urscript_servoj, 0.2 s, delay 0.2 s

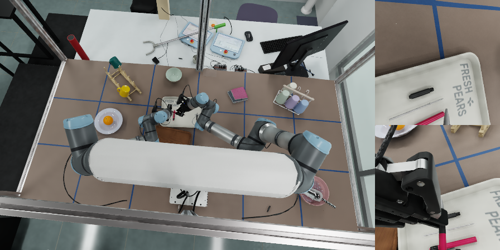R joints 34 -28 47 -30 125 8, 525 132 100, -3 59 -81, 97 -19 -18, 27. L joints -30 -114 -98 -115 -83 -150, 525 187 99, 52 -10 -85, 84 -15 52, 10. Camera -146 8 1650, 35 2 -94, 8 -100 1
servoj([0.5964, -0.4954, 0.8242, -0.5272, 2.1748, 0.1477]) # right
rq_move(177) # right
servoj([-0.5263, -1.9904, -1.7170, -2.0109, -1.4439, -2.6190]) # left
rq_move(227) # left

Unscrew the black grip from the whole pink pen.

servoj([0.5935, -0.4912, 0.8184, -0.5217, 2.1746, 0.1486]) # right
rq_move(176) # right
rq_move(255) # left
